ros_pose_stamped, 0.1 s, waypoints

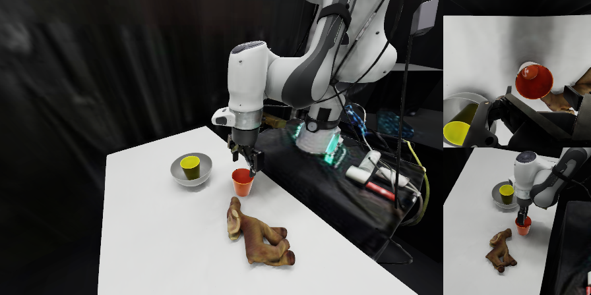R 420 3 118, 1 0 -100, 0 100 0, 88. Camera 658 283 456, -41 -72 -57, -85 52 -5
pose: {position: {x: 0.4202, y: 0.0027, z: 0.1182}, orientation: {x: 0.002, y: 1.000, z: 0.002, w: 0.003}}
gripper: {position: 0.0879}

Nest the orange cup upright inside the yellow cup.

pose: {position: {x: 0.4230, y: 0.0021, z: 0.1169}, orientation: {x: -0.009, y: 1.000, z: 0.001, w: -0.002}}
gripper: {position: 0.0888}
